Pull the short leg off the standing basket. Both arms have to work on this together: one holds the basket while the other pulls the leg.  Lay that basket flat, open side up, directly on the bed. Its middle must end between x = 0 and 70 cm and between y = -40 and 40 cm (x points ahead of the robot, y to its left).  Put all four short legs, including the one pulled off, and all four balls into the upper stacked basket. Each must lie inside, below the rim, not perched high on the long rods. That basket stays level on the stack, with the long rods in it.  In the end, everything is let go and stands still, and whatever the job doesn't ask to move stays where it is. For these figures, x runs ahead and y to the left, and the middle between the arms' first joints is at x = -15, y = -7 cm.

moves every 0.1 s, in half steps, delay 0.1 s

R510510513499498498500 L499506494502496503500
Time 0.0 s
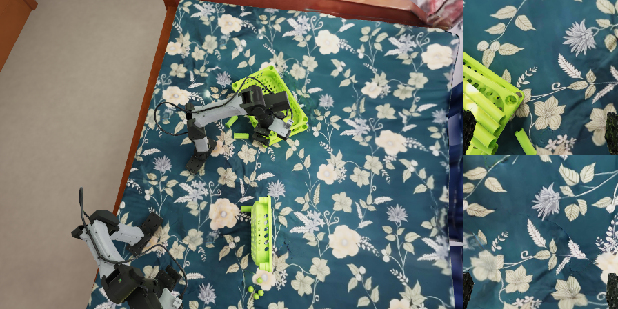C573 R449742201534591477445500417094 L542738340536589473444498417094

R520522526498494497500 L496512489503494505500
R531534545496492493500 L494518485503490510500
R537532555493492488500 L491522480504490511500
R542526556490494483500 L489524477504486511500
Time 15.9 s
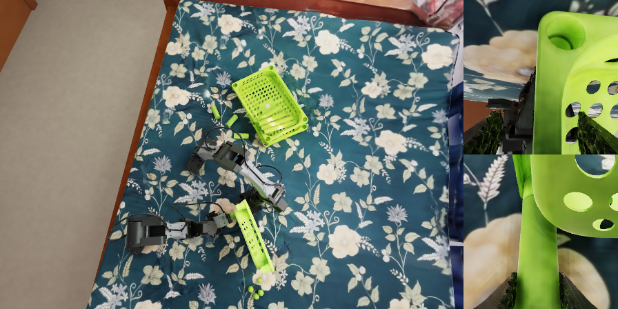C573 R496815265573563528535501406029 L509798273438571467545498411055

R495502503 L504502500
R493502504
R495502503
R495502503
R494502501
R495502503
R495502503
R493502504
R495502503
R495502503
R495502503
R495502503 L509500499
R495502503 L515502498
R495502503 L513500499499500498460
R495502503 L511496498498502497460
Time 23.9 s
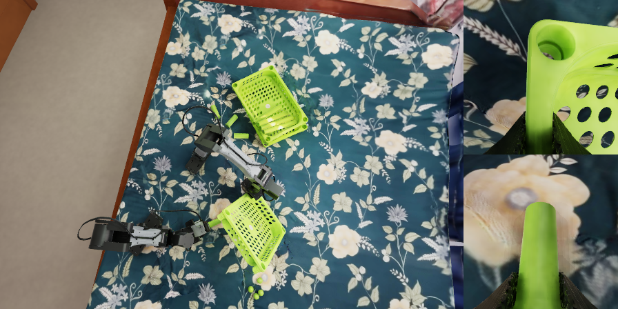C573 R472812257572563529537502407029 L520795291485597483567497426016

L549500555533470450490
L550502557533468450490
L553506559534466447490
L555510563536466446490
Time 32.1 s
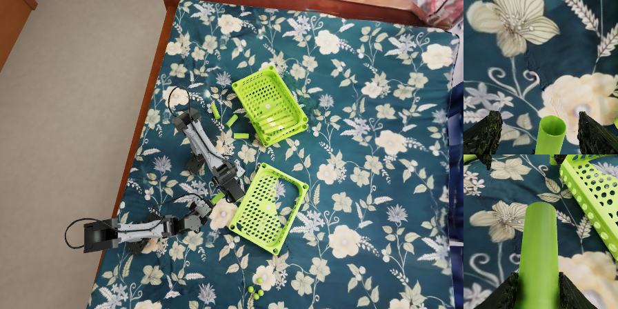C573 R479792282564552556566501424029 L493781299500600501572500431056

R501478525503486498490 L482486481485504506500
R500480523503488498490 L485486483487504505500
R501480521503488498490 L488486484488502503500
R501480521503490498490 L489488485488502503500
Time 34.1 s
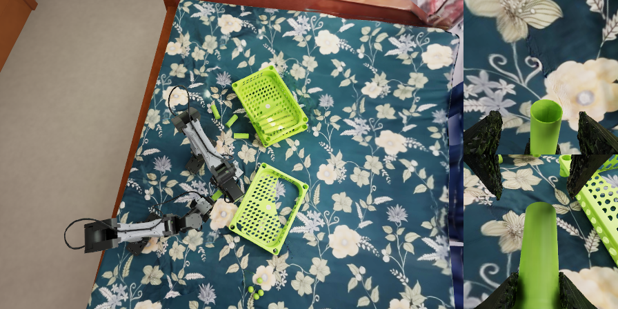C573 R479789285561550561570502428029 L491780297497600496571500430056

L501494495
L501494495
L501494495
L501494495
L501494495
L501496495
L502496496
L502498496
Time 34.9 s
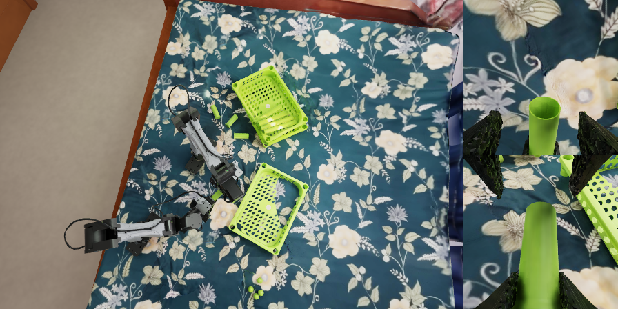C573 R479789286561550561570502428029 L491780296497600495571499430056

L496506489499502498500
L490514478499504498500
L486524476
L487532482502500499500
L493532492
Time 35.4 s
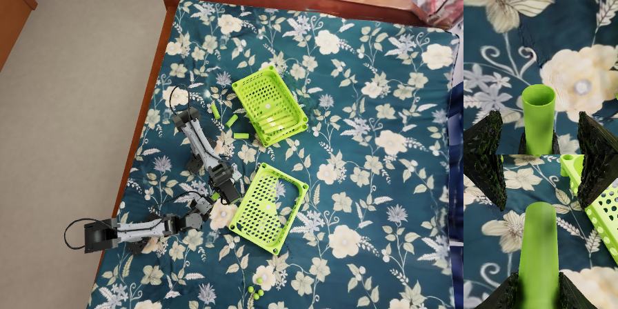C573 R479789286561550561570502428029 L489780293498600493568496427056

L494534497508496502500
L495536499508496502500
L493540500508498502500
L495536503508498502500
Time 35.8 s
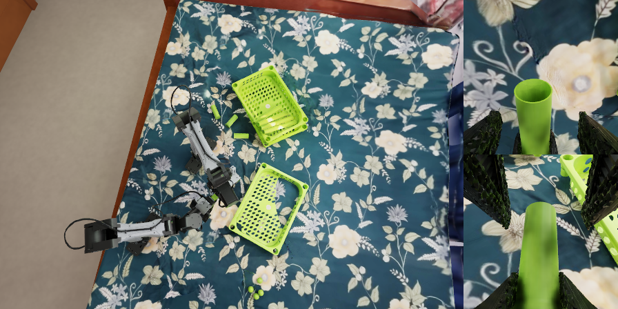C573 R479789286561550561570502428029 L488782291498600492568495427056

L495532503508496502500
L497534502508496502500
L493538504508496502500
L494536506508496502500
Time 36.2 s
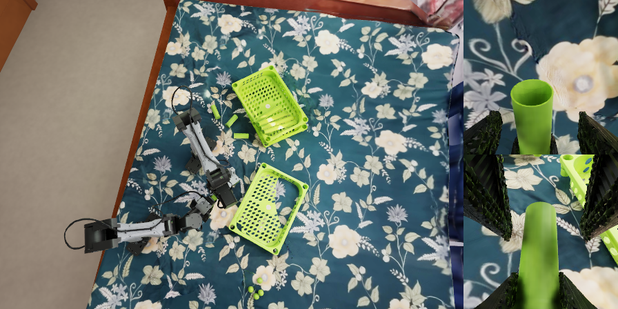C573 R479789286561550561570502428029 L487784290498600491568495427056

L497530506508496502500
L499524505508496502500
L500522507508498502500
L499522510508498502500
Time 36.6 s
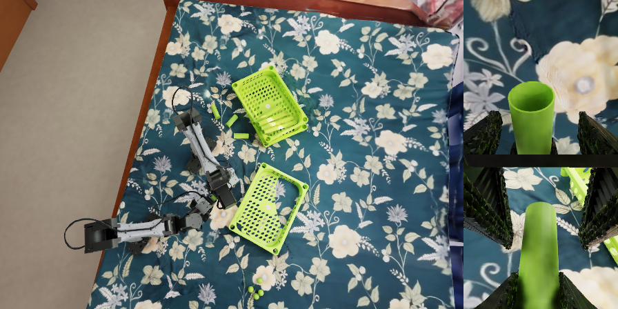C573 R479789286561550561570502428029 L487786289499600491568495427056

L499522510508498502500
L497522511511498503500
L497522511511498503500
L497522511511498503500
L497520511508498502500
L498520513508498502500
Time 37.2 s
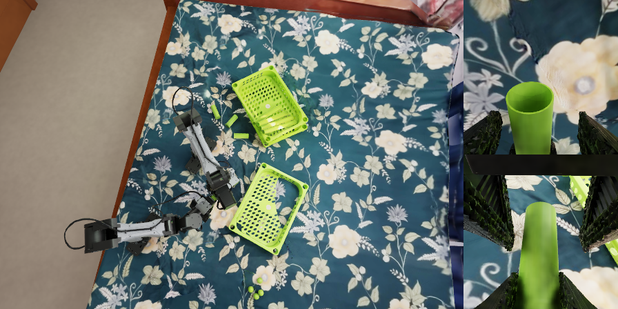C573 R479789286561550561570502428029 L486786289498600491568495427056

L497520511508498502500
L498520513508498502500
L498520513508498502500
L498520513508498502500
L498520513508498502500
L498520513508498502500
L499516510508498502500
L500510504505498501500
L502506503
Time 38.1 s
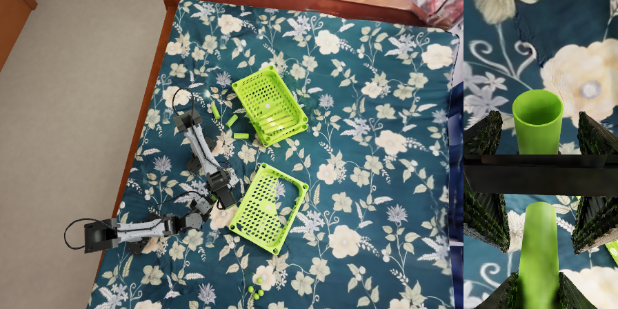C573 R479789286561550561570502428029 L486788290497600494568497427056

L502504503
L502504503
L502502503
L502502503
hold
L502502503
L503502505
L507502508
L507502508502498499460
L504502507502500499460
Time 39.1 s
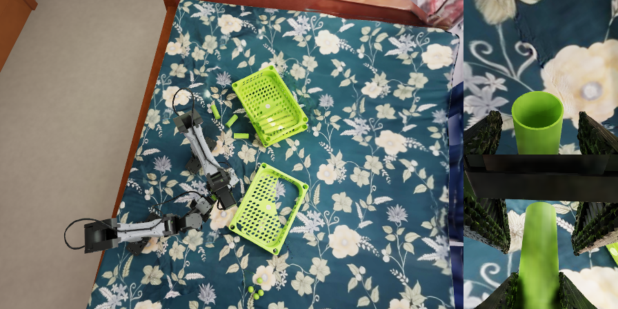C573 R479789286561550561570502428029 L486788290497600494568498427048

L504502507502500499461
L504502507502500499474
L504502507502500499474
L504502507502500499474
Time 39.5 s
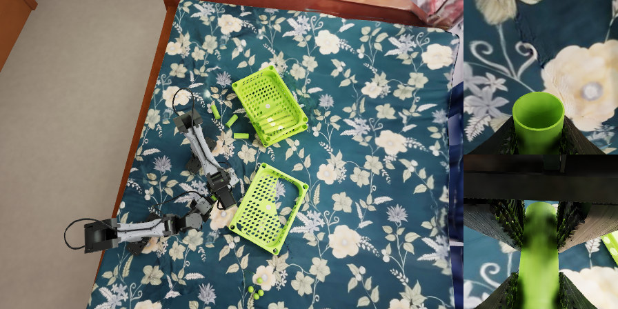C573 R479789286561550561570502428029 L486788290497600494569498427027

R500500500500500500528 L506502506
R500500500500500500528 L506502506
R500500500500500500524 L505500504
hold
hold
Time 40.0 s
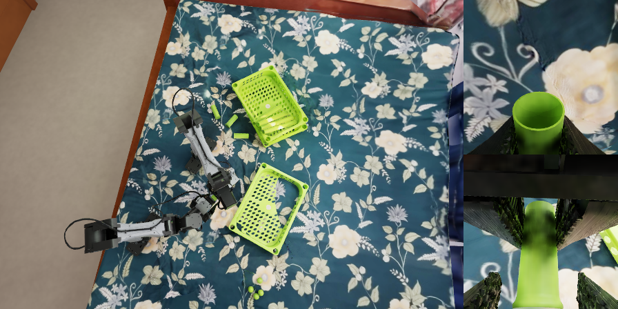C573 R479789286561550561570502428055 L486789291496600494569498428027

hold
R486500485 L515490514
R473500470 L528484528
R457500446498504501500 L539476551
R442512430498510504500 L541468566501506497490
R433528421495520512500 L536464576502512496490
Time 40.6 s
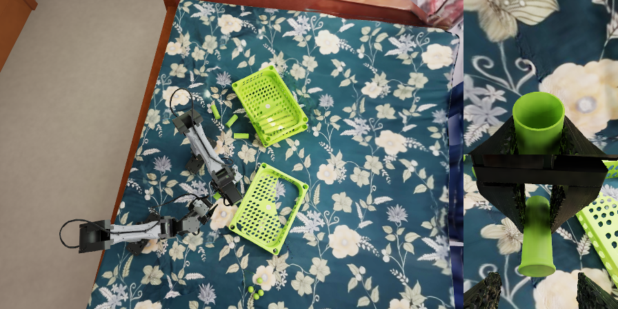C573 R478784281565546561569499427055 L491788295497600494571498430027

R434536420495526519500 L532466581503516498490
R439536420496530521500 L528470583504518500490
R441538416495534524500 L528470583504518500490
R439544415497534527500 L527468582503520498490
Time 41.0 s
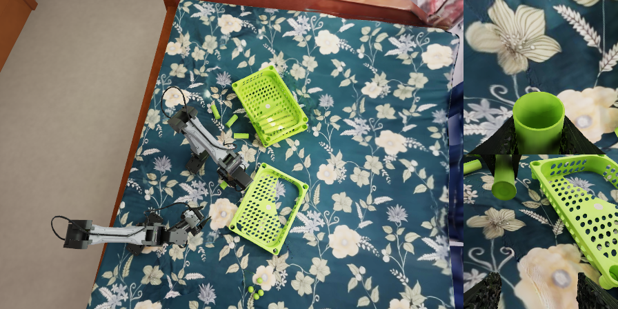C573 R472781268573546550558496419055 L499784307498600494571498430027

R439548415498536529500 L526466580502520496490
R439548415498536529500 L530464578501520495490
R440546422500534528500 L533460576501520495490
R441538423502534527500 L536458574500522493490
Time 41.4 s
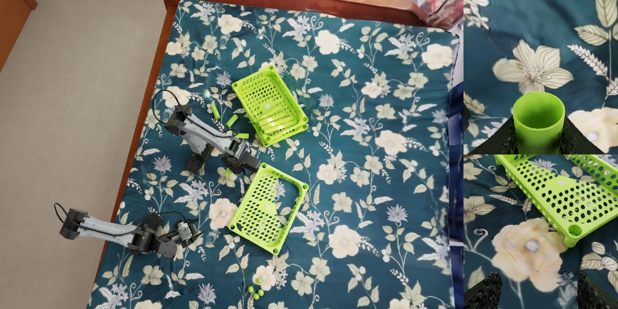C573 R466781254580550534541497409055 L504782320497600496569499428027

R445530426503532524500 L536458574501522495490
R447518426502532520500 L536462574501522495490
R451508429502530515500 L536464574502522496490
R451504432504528514500 L536468574503522498490
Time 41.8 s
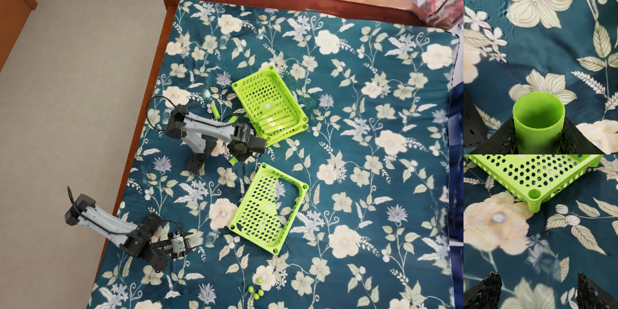C573 R459783239581557516520499402055 L510778333500600495567497426027

R453504435505528513500 L538466573503522498490
R454504437505528513500 L538466573502520496490
R455504439505528513500 L538466573502520496490
R456508438508526514500 L538468573502520496490
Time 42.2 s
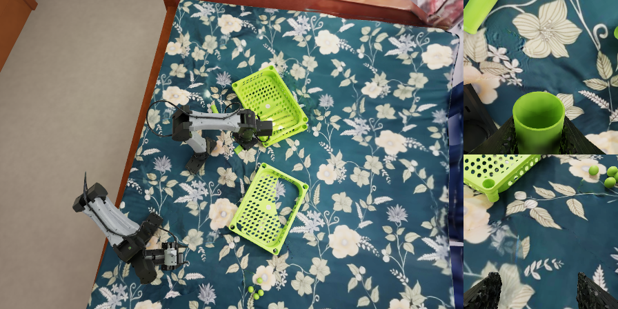C573 R452780226580559499501497400055 L516775345501600496564497423027

R458508437510526513500 L538468573502520496490
R466508450511522510500 L539468574502518496490
R472508463509518507500 L539468574502518496490
R482508485508510505500 L539470574503518498490
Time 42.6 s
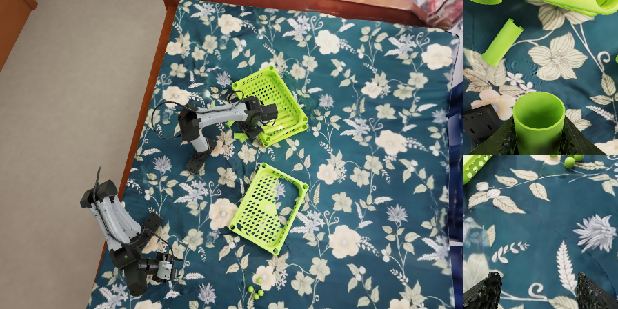C573 R447779214576563487485497401055 L522772358502600496560496420027

R488510495508504505500 L537472575503518498490
R493510504509502504500 L537474575503516498490
R493512504509502504500 L537476575502516496490
R493512504509502504500 L539480574501514497490
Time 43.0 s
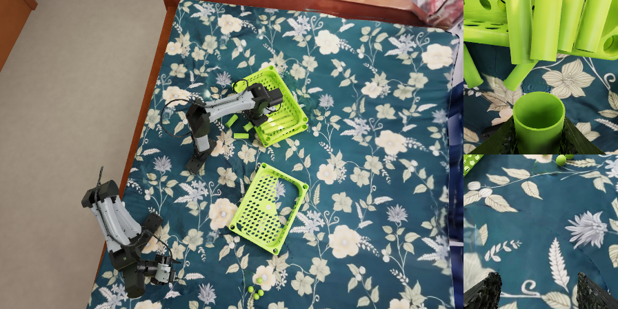C573 R446779212576564485483497402055 L528769370503600497557496418027

R493512504509502504500 L541486573502514499490
R493512504508502502500 L543492572502514499490
R493512504508502502500 L544498571502514499490
R494512506508502502500 L544504571503512498490
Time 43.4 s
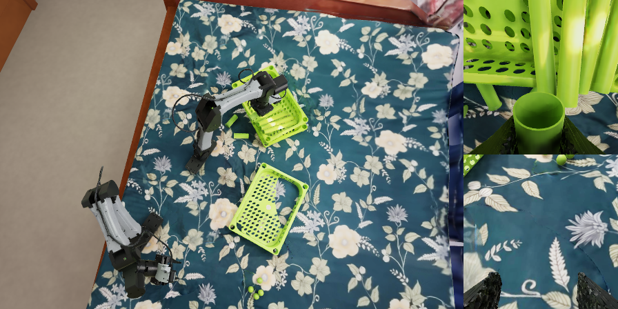C573 R446779212576564485483497402055 L535769383503600498554496416027

R494512506508502502500 L546508570503510498490
R494512506508502502500 L541518569502510499490
R494514506509502504500 L539524570500510500490
R494514506509502504500 L527538565499510503490
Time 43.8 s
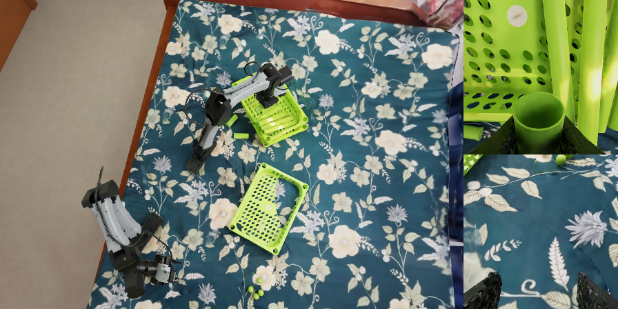C573 R446779212576564485483497402055 L542772394503600498551497414027

R494514506509502504500 L517548560499510505490
R494512506509502504500 L504558546497508506490
R494512506509502504500 L503558540499508503490
R494512506509502504500 L505544532502506499490
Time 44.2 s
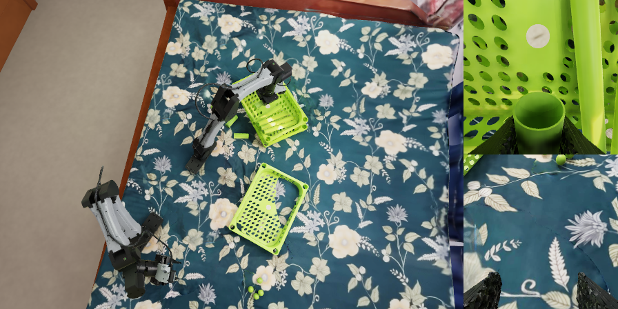C573 R446779212576564485483497402055 L542781402498600495549497413027

R493512504508502502500 L506546522
R493512504508502502500 L507548517500504500490
R494510506508502502500 L510546513
R496510505506502503500 L510542513
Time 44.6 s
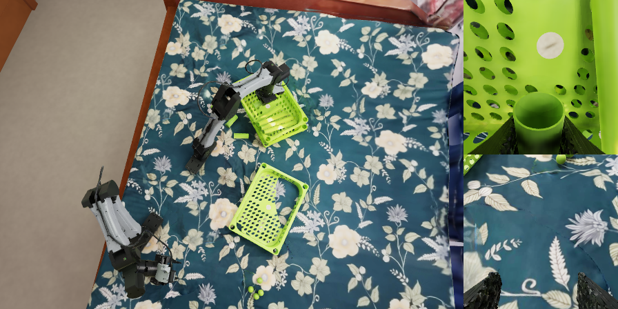C573 R445779212575564485482497402055 L541787404497600495548497412027

R496510505506500503500 L509536511
R496510505505500501500 L508534509
R495510503505502501500 L508526509
R496508505505502501500 L508526509
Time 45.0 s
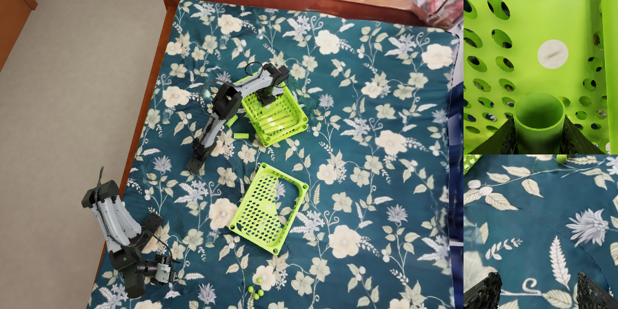C573 R445779212575564485483498402055 L541791405497600495547497412027

R496508505505502501500 L507526508
R496510505508502502500 L507530508
R496510505508502502500 L506528506
R496510505508502502500 L507522508502502499515
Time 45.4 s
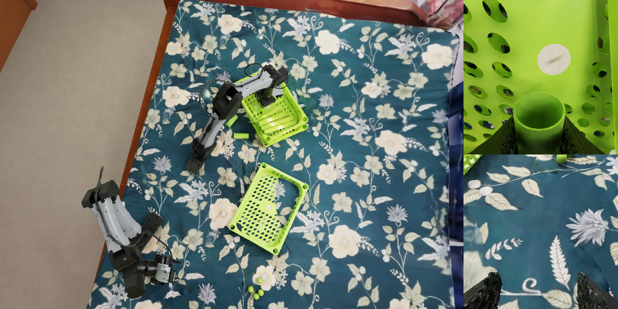C573 R445779212575564485483498402055 L541793405497600495547497412027

R496508505505502501500 L507518508502502499515
R496510505505502501500 L507514508502502499513
R496510505506502503500 L506512506
R496512505508502502500 L505512504
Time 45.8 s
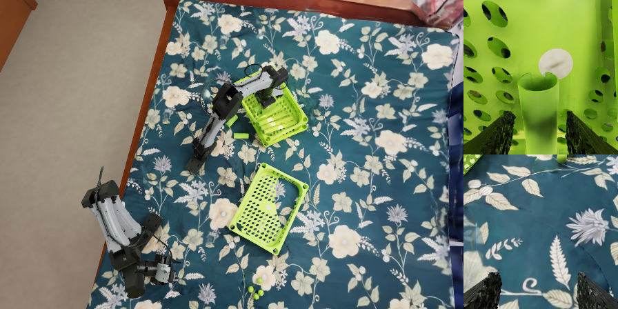C573 R445779212575564485483498402055 L542794405498600496547498412040

R495512503508502502500 L505512504
R495510503508502502500 L505512504
R496510505506502503500 L505512504
R496508505505502501500 L505512504
R498508504505502501500 L505512504
R495510503505502501500 L505512504
R497510502508502502500 L504512502
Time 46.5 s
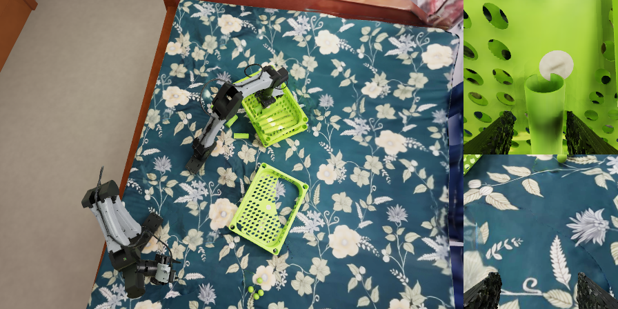C573 R445779212575564485483498402055 L542794405498600496547498412040

R495510503506502503500 L502510503
R496510505505502501500 L502510503
R496508505505502501500 L502510503
R497508502505502501500 L502510503
R497512502508502502500 L502510503
R497510502508502502500 L502510503
R498508504505502501500 L501510502
R498508504 L501508502
R495508503505502501500 L501506502
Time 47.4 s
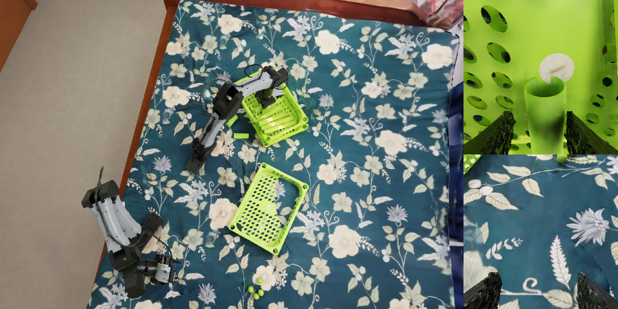C573 R445779212575564485483498402055 L542795405498600496547498412040

R495510503506502503500 L502504503
R497510502506502503500 L502504503
R497508502505502501500 L501504502
R495508503505502501500 L501504502
R495508503505502501500 L502504503
R498508504505502501500 L502504503
R498510504505502501500 L501504502
R497508502505502501500 L502504503
R495510503506502503500 L501504502
R497510502506502503500 L501504502
R497508502505502501500 L501482502
R495508503505502501500 L501458502
R495508503505502501500 L489432497502498496500
R498508504505502501500 L480410493504494491500
R498510504505502501500 L458408483508490486500
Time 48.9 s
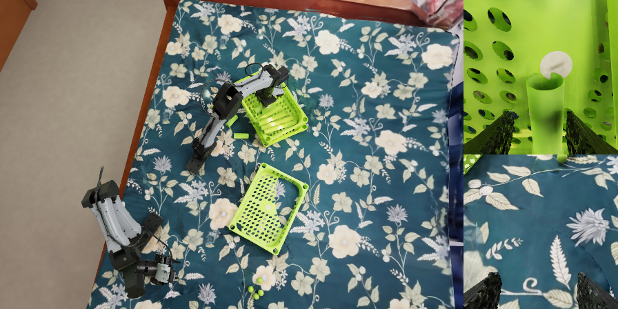C573 R445779212575564485483498402055 L542792406498600496547498412040

R497510502505502501500 L446398476514488480500
R495510503508502502500 L437404468516486476505
R495510503508502502500 L444418472517484474505
R498508504505502501500 L449442477517482474506
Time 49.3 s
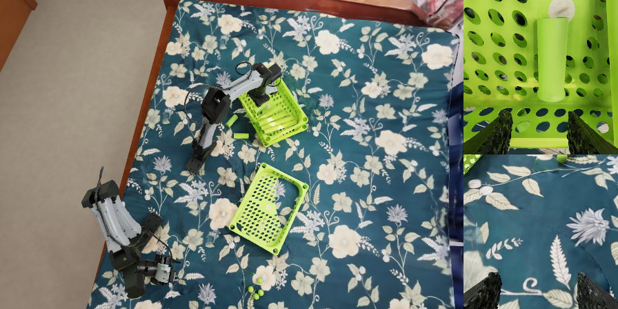C573 R445779212575564485483498402055 L532781401503600501550499413043

R497508502 L450460478516482472500
R497508502 L453474479518482471506
R497508502505502501500 L456480480517482469500
R497508502505502501500 L460486484518482468506
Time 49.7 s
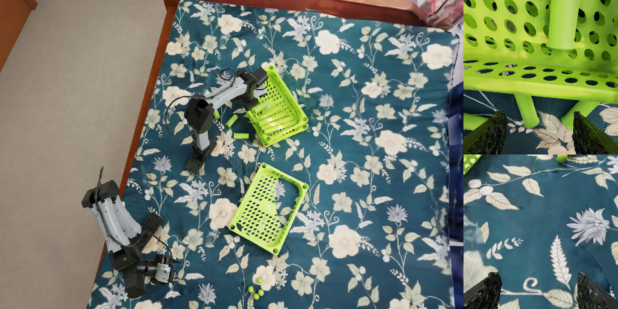C573 R445780212575564485483498402055 L519778395510599507556500417050

R497508502505502501500 L464492486518482468500
R497508502505502501500 L468502489520484467505
R497508502505502501500 L473510490520484467500
R497508502505502501500 L479518496520484467506
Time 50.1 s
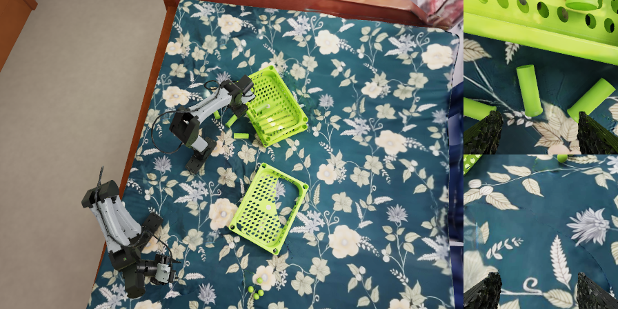C573 R445780212575564485483498402055 L508781391517598514562501422057

R497508502 L486524499520484467500
R498508504 L489528502522484466500
R498506504 L493524504522484466500
R498506504 L506508510521488469500
